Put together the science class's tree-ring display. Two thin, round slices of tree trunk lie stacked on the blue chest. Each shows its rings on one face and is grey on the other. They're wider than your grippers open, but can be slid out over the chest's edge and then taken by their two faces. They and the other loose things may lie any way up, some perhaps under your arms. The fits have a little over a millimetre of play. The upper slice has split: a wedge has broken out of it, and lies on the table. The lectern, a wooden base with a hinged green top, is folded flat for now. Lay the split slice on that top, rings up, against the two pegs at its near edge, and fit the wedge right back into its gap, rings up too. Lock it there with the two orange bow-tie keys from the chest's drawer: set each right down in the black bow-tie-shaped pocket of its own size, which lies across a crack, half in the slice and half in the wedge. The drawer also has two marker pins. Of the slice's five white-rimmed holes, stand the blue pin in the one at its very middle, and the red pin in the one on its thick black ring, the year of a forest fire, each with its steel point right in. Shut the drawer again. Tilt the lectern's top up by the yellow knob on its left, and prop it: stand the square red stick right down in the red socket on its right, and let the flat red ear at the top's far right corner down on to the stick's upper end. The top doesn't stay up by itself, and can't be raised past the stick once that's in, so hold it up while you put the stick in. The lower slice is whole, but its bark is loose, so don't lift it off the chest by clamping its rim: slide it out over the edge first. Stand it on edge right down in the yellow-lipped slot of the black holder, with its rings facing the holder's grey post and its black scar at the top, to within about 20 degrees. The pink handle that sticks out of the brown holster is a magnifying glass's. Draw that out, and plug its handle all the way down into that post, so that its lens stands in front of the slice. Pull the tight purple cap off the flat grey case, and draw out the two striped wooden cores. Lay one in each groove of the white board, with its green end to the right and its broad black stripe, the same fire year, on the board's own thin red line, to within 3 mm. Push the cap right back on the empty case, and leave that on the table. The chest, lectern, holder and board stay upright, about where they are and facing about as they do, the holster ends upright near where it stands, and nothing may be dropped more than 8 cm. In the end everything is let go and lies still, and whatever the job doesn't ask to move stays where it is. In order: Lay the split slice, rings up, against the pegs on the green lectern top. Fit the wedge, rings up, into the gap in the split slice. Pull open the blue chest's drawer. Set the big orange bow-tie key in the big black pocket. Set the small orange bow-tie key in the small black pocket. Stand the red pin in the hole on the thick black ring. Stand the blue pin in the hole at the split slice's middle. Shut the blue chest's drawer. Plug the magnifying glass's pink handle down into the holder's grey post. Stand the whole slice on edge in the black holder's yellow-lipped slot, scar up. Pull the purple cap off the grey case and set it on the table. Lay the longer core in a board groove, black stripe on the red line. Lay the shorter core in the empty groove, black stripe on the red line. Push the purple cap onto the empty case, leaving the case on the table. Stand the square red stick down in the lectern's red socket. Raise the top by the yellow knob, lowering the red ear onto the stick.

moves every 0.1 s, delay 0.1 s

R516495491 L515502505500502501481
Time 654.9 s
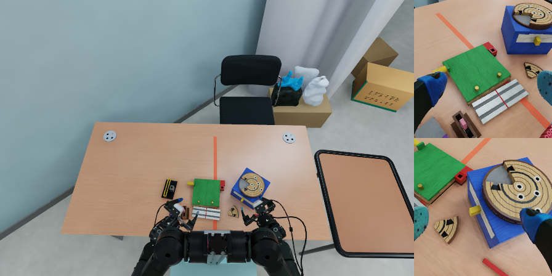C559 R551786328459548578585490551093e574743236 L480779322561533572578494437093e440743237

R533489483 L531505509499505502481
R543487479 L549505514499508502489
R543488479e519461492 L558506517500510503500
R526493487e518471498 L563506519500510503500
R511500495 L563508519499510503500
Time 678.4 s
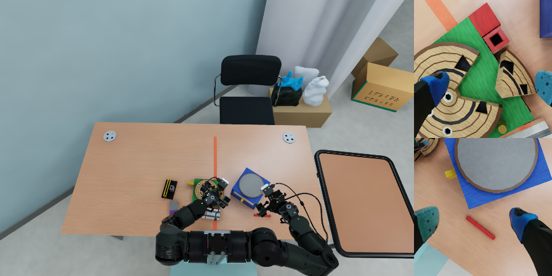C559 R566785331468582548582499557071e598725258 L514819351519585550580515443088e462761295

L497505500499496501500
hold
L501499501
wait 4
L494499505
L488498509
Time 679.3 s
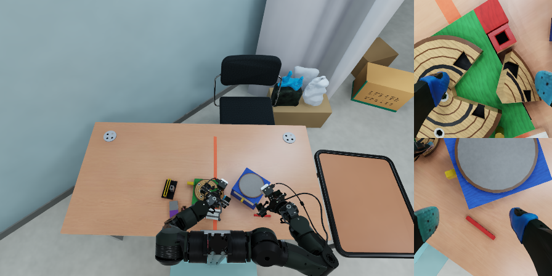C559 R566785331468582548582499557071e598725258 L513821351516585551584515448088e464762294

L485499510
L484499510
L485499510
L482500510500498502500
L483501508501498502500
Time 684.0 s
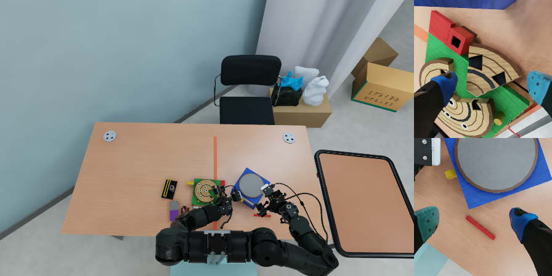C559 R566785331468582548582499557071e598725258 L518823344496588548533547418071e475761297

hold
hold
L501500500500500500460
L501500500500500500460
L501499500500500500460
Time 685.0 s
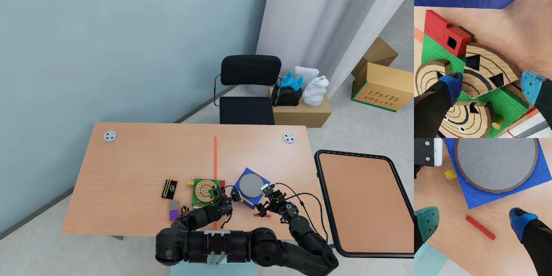C559 R566785331468582548582499557071e598725258 L518824344496588547533546418059e474761296

hold
L498486501500501498490
L497473502500501496490
L497479502497503483490
L499492500494506472490
L490497501494506471490
L490500497493506471490
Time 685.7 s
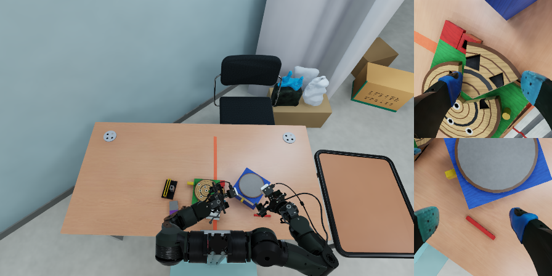C559 R566785331468582548582499557071e598725258 L517817345524588541538531413059e462761296

L492497500494506470490
L490499500494506471490
L489506501495504479490
L492512501496503485490
L497509501497502492490
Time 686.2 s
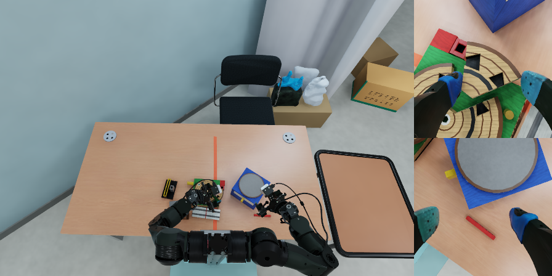C559 R566785331468582548582499557071e598725258 L515816344567569528536503407059e449759292

L497505500
hold
L502499500
L502499500
L502499500
hold
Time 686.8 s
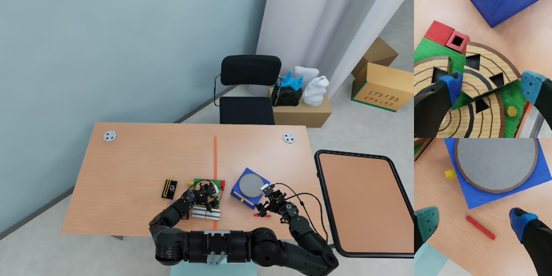C559 R566785331468582548582499557071e598725258 L513819344570567526536499407059e449759293

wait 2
L500502500
L500506500500501499490
L499508500499501498490
L496508499
L497506500
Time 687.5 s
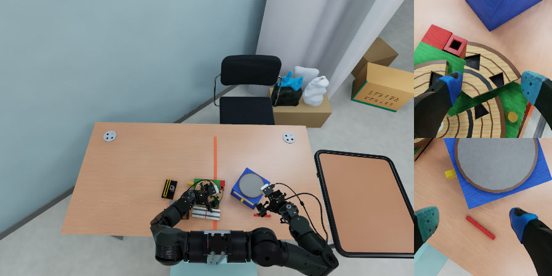C559 R566785331468582548582499557071e598725258 L514820344572565525534498406059e450759294

L499505500
L499504499e499497505
L498503499e497497505
L497502501
L495502502
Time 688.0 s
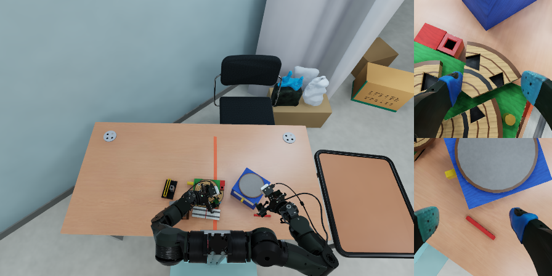C559 R566785331468582548582499557071e598725258 L515821343573564524533497406059e451758295

L496501501
L497502501
L498502501
L499501500
hold
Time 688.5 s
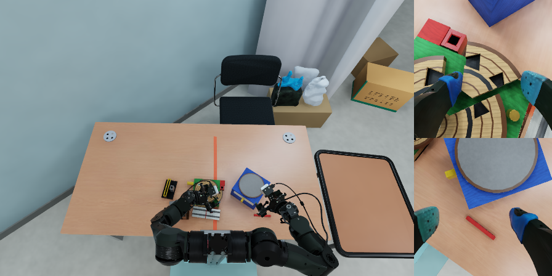C559 R566785331468582548582499557071e598725258 L514821344572565524534498406059e451758295

hold
L501500500500500500514
L501500500500500500508
L499489500500498500505
L498479499500497501500
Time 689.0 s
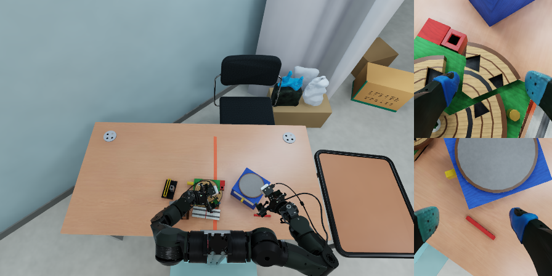C559 R566785331468582548582499557071e598725258 L513821344571566524534498406067e450758294

L501482504505486500522
L504493507510475499522
L503501503509471499512
L504501504509469499500
L503499506509473499500
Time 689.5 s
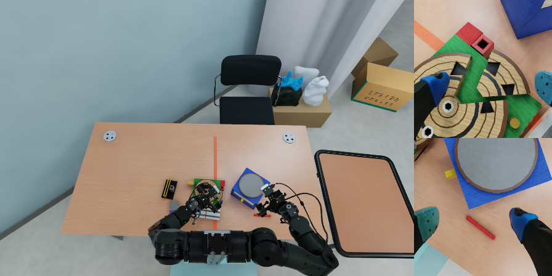C559 R566785331468582548582499557071e598725258 L512816349555561557566510426088e449761286

L502500504507478500500
L500501502503488500500
L500502499500496500500
L498502500
L498502500
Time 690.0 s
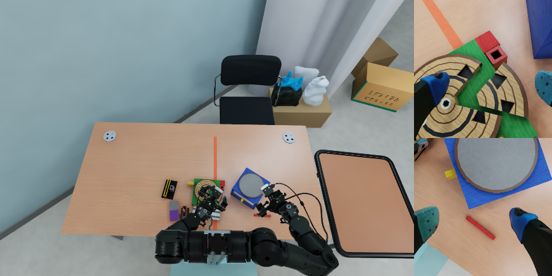C559 R566785331468582548582499557071e598725258 L514815351539555574583515446088e456765281

L498502500
hold
hold
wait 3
L500507502499498499500
L500514505499496499500
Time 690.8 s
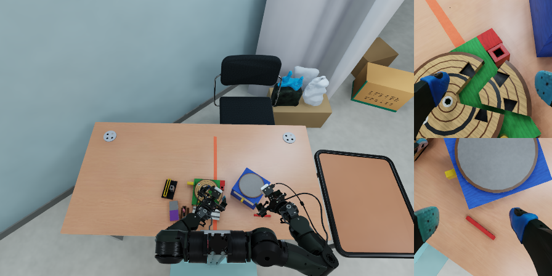C559 R566785331468582548582499557071e598725258 L513816351538555574583515447088e456765281

L494510505499497499500
L488503504
L484499508
L486499510
L489499511
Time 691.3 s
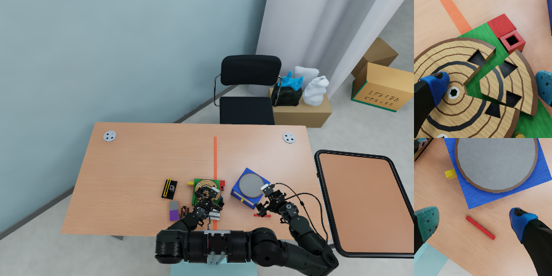C559 R566785331468582548582499557071e598725258 L509821352536557574585513449088e457765281

L488498513
L492499509
L495498506
hold
hold
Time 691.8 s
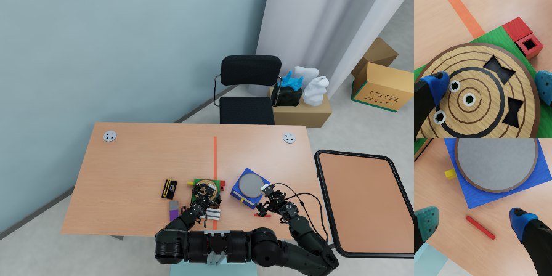C559 R566785331468582548582499557071e598725258 L506820356536556575585513449088e455764283

L503488497500500501500
L506478493499500501500
L494470479490499499500
L480470464480498498500
L475476464481498499500
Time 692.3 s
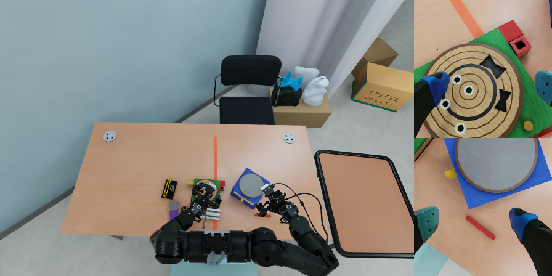C559 R566785331468582548582499557071e598725258 L503813350534566568586509449088e450763281

L482478473486499499500
L493488484492500499500
L498494496
hold
hold
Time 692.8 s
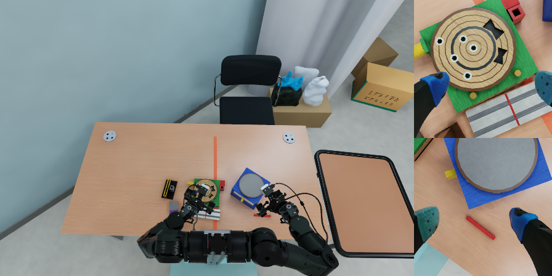C559 R566785331468582548582499557071e598726259 L496807341533576556586500449088e440758277

R492505502498510500461
R485511504495519500461
R473514505493524502474
R470516507493529501493
R467516509493531501500
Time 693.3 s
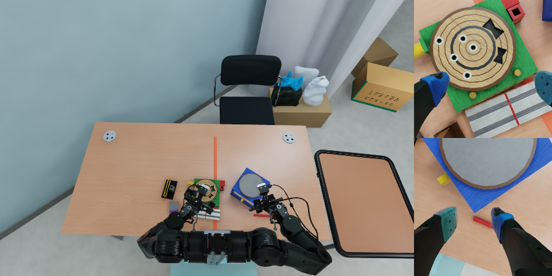C559 R562791332486587547596500528033e594735262 L496807341533576556586499449088e440758277

R467516510493531502500
R468517509492531502500
R471519507491532501500e416558508
R474522506494525503500
R482526505496517504500
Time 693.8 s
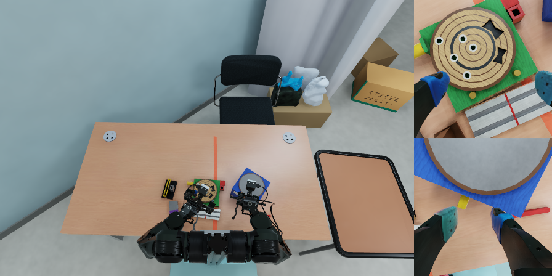C559 R548800336511592537596499474032e570761270 L496807341533576556586499450088e440758277

R496516504497508500500
R499505502499503500500
R501499502e494501500
hold
hold
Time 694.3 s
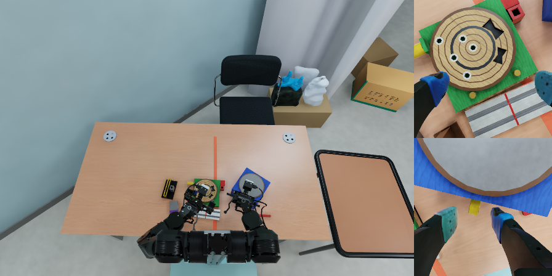C559 R546805337514594532593499463032e558765271 L496807341533576556586499450088e439758276

hold
hold
R498512500 L488500500
R498524499499499501500 L477499501
R500524495 L480500501
R503515497e481503493 L494499501
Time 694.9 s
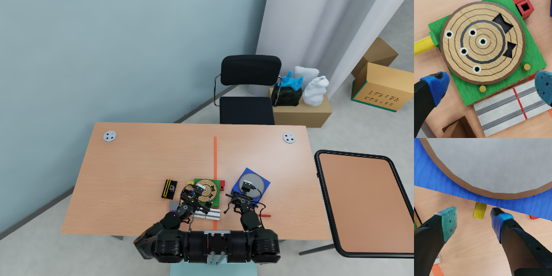C559 R545810337513594533593500464032e556765270 L490807341532577556587499451088e437756275

R500506500e481503494 L502499499
R501503499
R503501499500501499467
R502501499500500499467
R501501499500500500482
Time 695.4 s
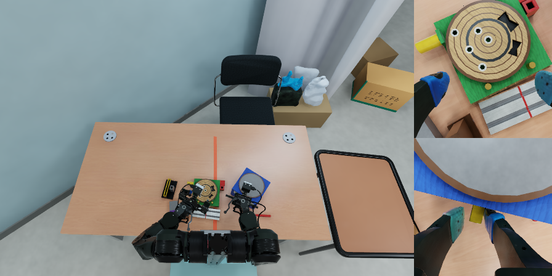C559 R545812337513594532593500463016e552766268 L490807341532576556587499450088e436756275

R500501499500500500487
R500501499500500500487
R500501499500500500487
R493500490
R486500481
R481500473
R480499472e481496473
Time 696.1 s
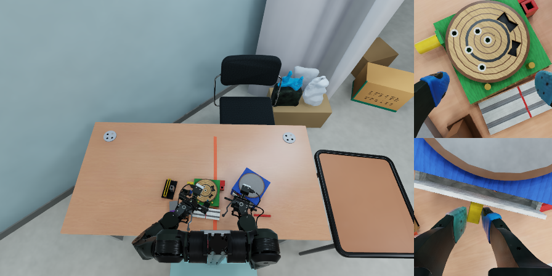C559 R542812333513593533593500463013e550765264 L490806341533576556587499450088e436756275

R481499473e479495473
R482500474
R486499481
R490499487
R495499493
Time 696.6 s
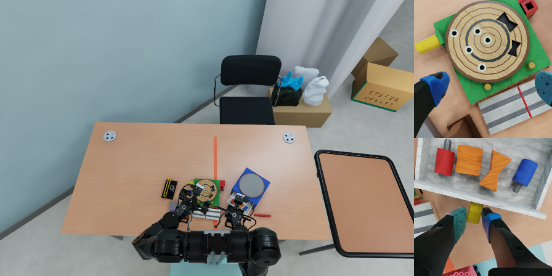C559 R534812322513593533593500463013e544763254 L490806341533576556587499450088e436756275

R498499497
hold
hold
R501500501500500500517
R503500502500500500517
R503499503500500500513e495500501
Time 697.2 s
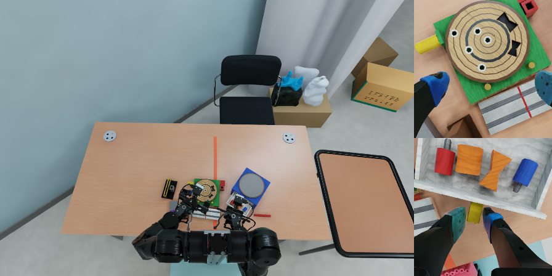C559 R534812321513594533593500464021e544763253 L490806341533576556587499450088e436756275

R502499502e495500501
R502484502502500499531
R503468503505499497531
R507468516518496495540
R513478524529492492528
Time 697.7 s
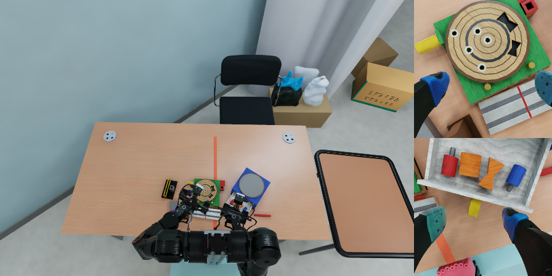C559 R535805323515591539594500465062e543762251 L490806341533576556587499450088e436756275

R516488518525493491516
R514492513520494492500e506492483
R508496508511497496500e499495491
R505502499
hold
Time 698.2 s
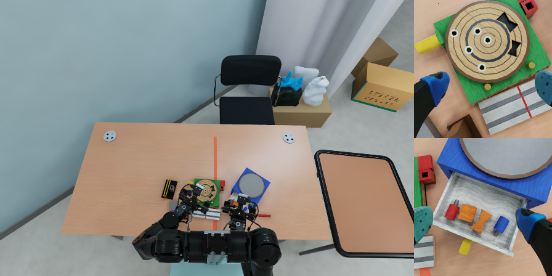C559 R541799331518570569597499475084e549759244 L490806341533576556587499450088e436756275

hold
hold
R512499501501491499460
R524498501502482498460
R542497501503474495460
R547498501502468495471
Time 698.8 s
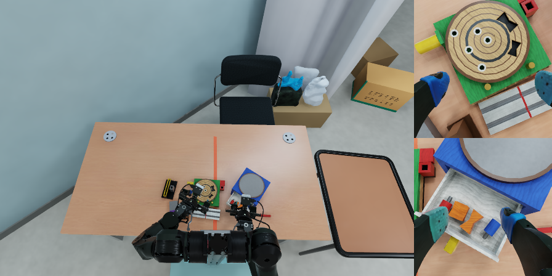C559 R545800330504570572600501493046e558756243 L490806341533576556587499450088e436756275

R548498501503467493484
R543500500503468494495
R532502499502468495500
R525502500501467494500
R514503500501467495500
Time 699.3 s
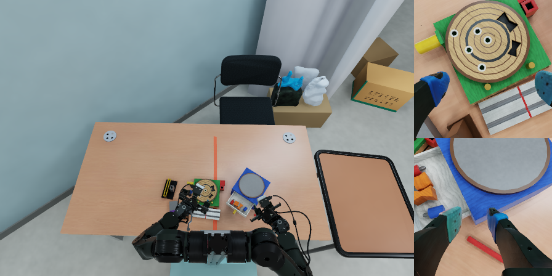C559 R562799330465566566585494552024e584743248 L490806341533576556587499450088e436756275

R510501502502467495500
R506502500501467496500e521485537
R506501502502468496500e520481543
R507502501502468495500
R507502501502467495500
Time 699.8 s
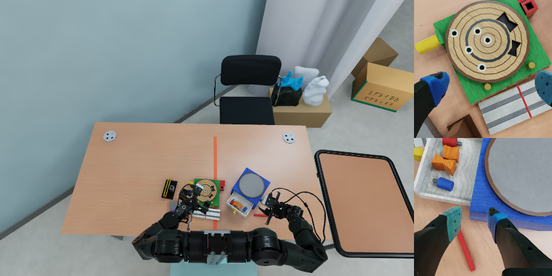C559 R564800330435566537540487591024e594736265 L490806341533576556587499450088e436756275

R505501502502467495500
R502499504503466496500
R494499506503467497500
R485499506504467497500
R475498505504467497500
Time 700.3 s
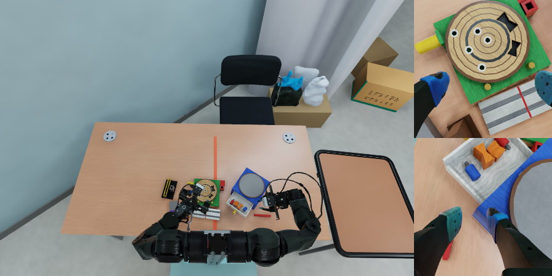C559 R563801328429570496478484596024e593734286 L490806341533576556587499450088e436756275

R468499504503467497500
R460499503503466498500
R459499502503465498500
R468506501503474498500
R477514500503483499500
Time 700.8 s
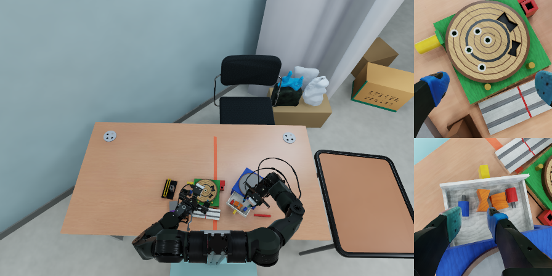C559 R545801329445574461428482567024e584737301 L490806341533576556587499450088e436756275

R492512499501492499500
R500505500
R502501500
R503500500
R502500500
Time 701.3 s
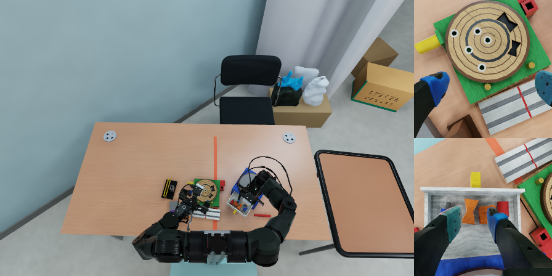C559 R541804329450575457422481559024e578739306 L490806341533576556587499450088e436756275

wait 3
R500505498
R499508497
R499509496
R498508497500501500500
R498507497
R498507498e496509496
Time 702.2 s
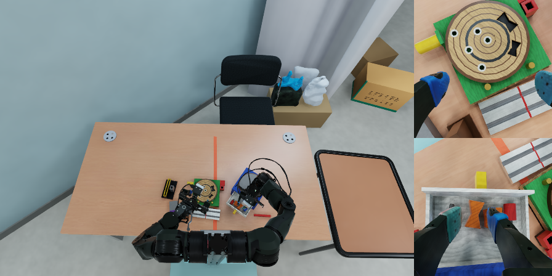C559 R541807327450575457421482559024e578740305 L490806341533576556587499450088e436756275

R497507499e494510497
R495505500
R498503500
hold
R499500500500501500476
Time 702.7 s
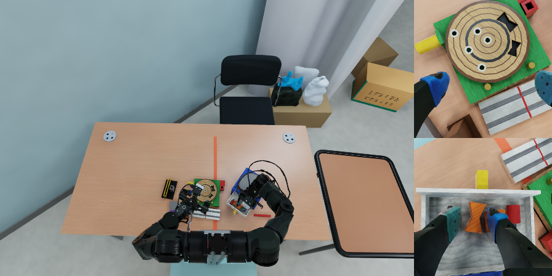C559 R540810327450575457421482559024e576742304 L490806341533576556587499450088e436756275

R499500500500501500476
R500500500499501501488
R500500500500500501488
R500500500500500500488
hold
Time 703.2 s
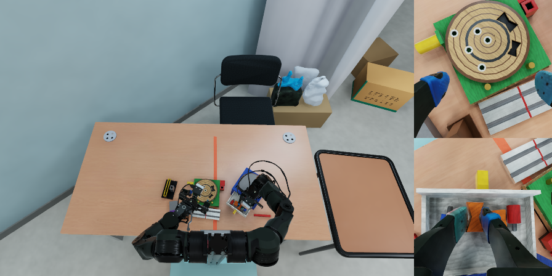C559 R540810327449575457422481559012e577742304 L490806341533576556587499450088e435755275

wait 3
R500484502501501501490 L487500501
R500469504502501501490 L473501501
R493466510512505509490 L452502502
R482470516521507518490 L444502501
R480476514523510520490 L447503501501499502500
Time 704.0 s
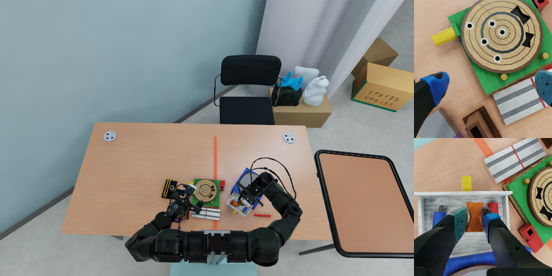C559 R538800330441574468427468561012e583740299 L479806341535575556586498449088e430751273

R480478514523512521490 L458502501
R481483514520517520490 L478502499
R482490514517521519490 L490501500
R481497512512524519490
R481501511508526519490e494516477
